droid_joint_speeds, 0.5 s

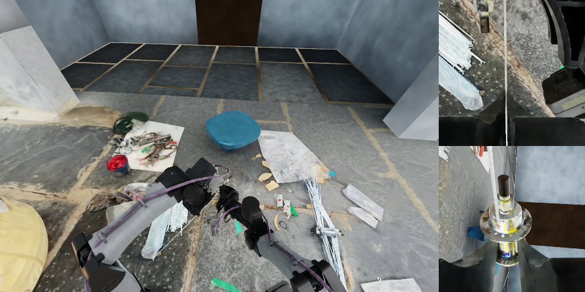R joints 25 76 29 40 -24 -92, 355 -44 220, 65 75 -11, 9 7 99, 23. L joints -41 96 102 -78 0 -1, 244 36 236, 23 -21 -95, -64 -77 1, 1. Camera -44 -53 876, 70 2 -71, 3 -100 0

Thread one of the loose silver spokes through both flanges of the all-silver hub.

[0.00, 0.00, 0.00, 0.00, 0.00, 0.00, 1.00, 0.00, 0.00, -0.01, 0.01, 0.00, 0.00, 1.00]
